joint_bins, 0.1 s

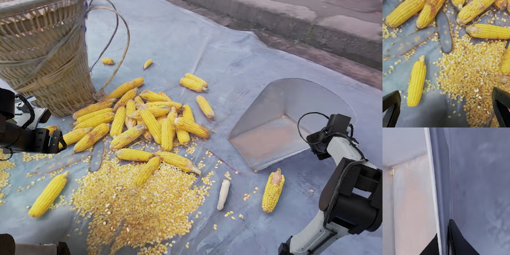R joints -29 100 75 -25 0 46, 410 -575 146, 57 -31 -76, -81 -35 -46, 3. L joints 14 77 99 -84 6 12, 277 399 305, 47 1 -88, 1 -100 -1, 98. Camera -119 -35 798, 70 -2 -72, -1 -100 2

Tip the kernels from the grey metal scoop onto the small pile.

129 128 126 131 132 128 0 128 128 128 128 128 128 255
